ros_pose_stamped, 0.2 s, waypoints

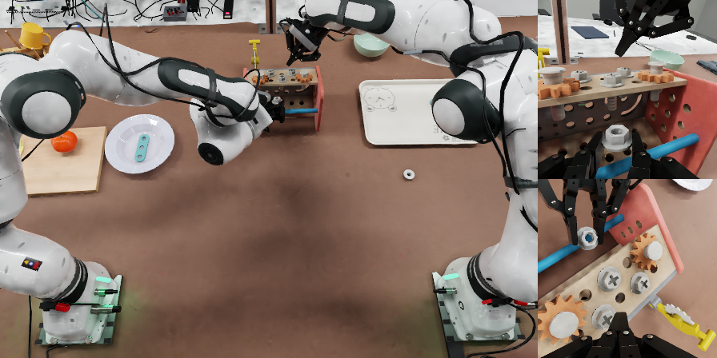R 641 -57 180, -3 46 -89, 56 75 37, 0. L 527 -11 122, 77 -47 -44, -44 -88 17, 32. Camera -188 -2 1049, 44 2 -90, -1 -100 -2
right_pose: {position: {x: 0.6414, y: -0.0567, z: 0.1804}, orientation: {x: -0.278, y: -0.931, z: -0.223, w: 0.084}}
right_gripper: {position: 0.0000}
left_pose: {position: {x: 0.5267, y: -0.0105, z: 0.1221}, orientation: {x: 0.836, y: -0.150, z: 0.493, w: 0.190}}
left_gripper: {position: 0.0320}

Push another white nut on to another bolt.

right_pose: {position: {x: 0.6376, y: -0.0624, z: 0.1718}, orientation: {x: -0.280, y: -0.930, z: -0.223, w: 0.084}}
left_pose: {position: {x: 0.5404, y: -0.0182, z: 0.1126}, orientation: {x: 0.833, y: -0.154, z: 0.495, w: 0.191}}
left_gripper: {position: 0.0000}
